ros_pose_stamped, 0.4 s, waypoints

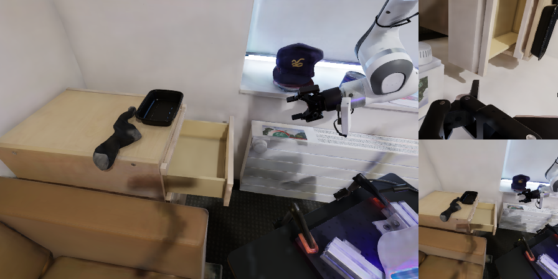R 508 -125 80, 56 68 -48, 13 50 86, 90. Camera 67 422 480, 67 -34 -66, -42 -91 5
pose: {position: {x: 0.5077, y: -0.1251, z: 0.0803}, orientation: {x: 0.202, y: 0.836, z: 0.459, w: 0.224}}
gripper: {position: 0.0896}

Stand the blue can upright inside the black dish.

pose: {position: {x: 0.4942, y: -0.2531, z: 0.1662}, orientation: {x: 0.227, y: 0.908, z: 0.216, w: 0.278}}
